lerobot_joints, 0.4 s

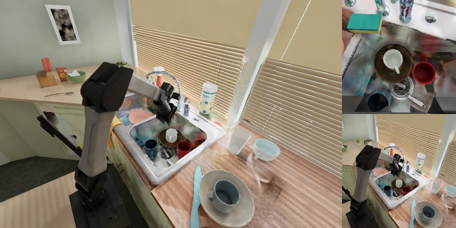R joints 20 115 78 -21 0 0, 431 152 96, 51 18 -84, 33 -95 0, 35. Camera 47 -316 611, 53 60 -59, 77 -64 5
{"j1.pos": 19.5, "j2.pos": 114.9, "j3.pos": 78.0, "j4.pos": -20.6, "j5.pos": 0.2, "j6.pos": 0.5, "grip.pos": 47}

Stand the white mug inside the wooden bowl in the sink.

{"j1.pos": 19.4, "j2.pos": 113.2, "j3.pos": 77.2, "j4.pos": -20.8, "j5.pos": 0.3, "j6.pos": 0.1, "grip.pos": 46}
